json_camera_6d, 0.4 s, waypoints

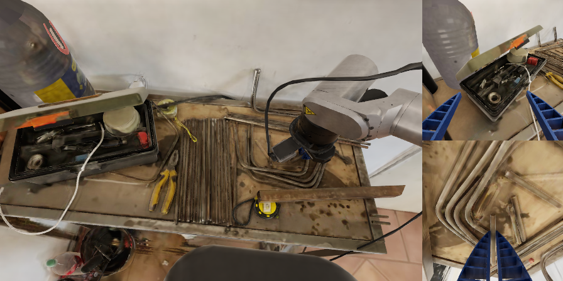R 261 38 646, 14 43 89, -42 -79 45, 7. L -496 60 441, 52 -58 62, 84 48 -26, 102. Camera 622, 0 -49 -87
{"right": {"position": [0.261, 0.038, 0.646], "rotation": [-0.897, 0.436, -0.074, -0.421, -0.790, 0.446], "gripper": 0.007}, "left": {"position": [-0.496, 0.060, 0.441], "rotation": [0.150, -0.657, -0.739, 0.839, 0.480, -0.256], "gripper": 0.102}}

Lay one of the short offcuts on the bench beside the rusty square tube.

{"right": {"position": [0.334, 0.137, 0.551], "rotation": [-0.998, 0.045, 0.053, -0.014, -0.875, 0.483], "gripper": 0.000}, "left": {"position": [-0.496, 0.060, 0.441], "rotation": [0.150, -0.657, -0.739, 0.839, 0.480, -0.256], "gripper": 0.102}}
